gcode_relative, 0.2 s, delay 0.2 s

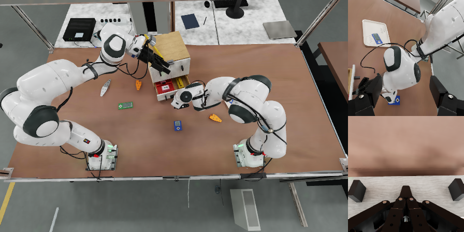R 416 -14 73, 55 16 -82, -26 96 1, 0. L 324 29 485, -20 -81 -55, -90 -7 43, 76. Camera -274 -8 1192, 41 1 -91, -1 -100 -2

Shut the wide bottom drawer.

T1 G91 G1 X23.0 Y6.8 Z0.3
T2 G91 G1 X0.0 Y0.0 Z0.0 A0.0 B0.0 C0.0 S75.7
